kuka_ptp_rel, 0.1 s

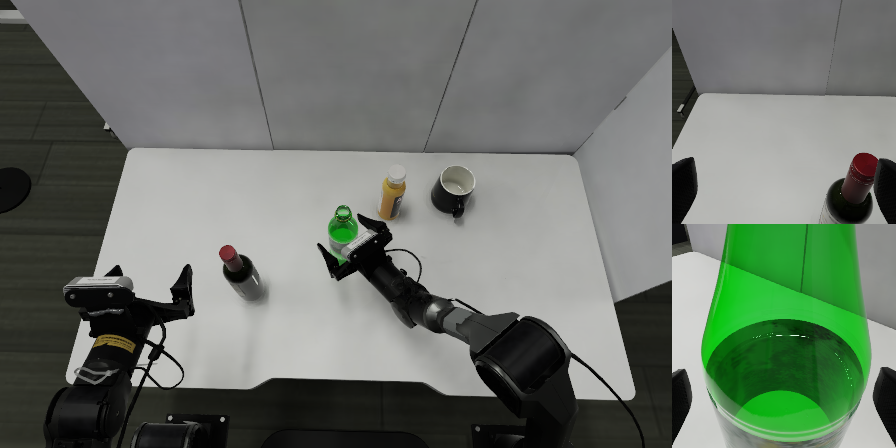R joints 41 120 -54 0 -42 -2, 402 33 133, 73 63 -27, 65 -76 0, 100. L joints 1 35 -40 4 35 -4, 238 318 334, 89 6 -46, 6 -100 -2, 100. Camera 56 21 942, 42 3 -91, 4 -100 -1

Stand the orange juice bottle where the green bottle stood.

R: PTP_REL {A1 0.01, A2 -0.10, A3 0.08, A4 0.01, A5 -0.05, A6 0.00}
R: GRIP(101.0)
L: GRIP(101.1)
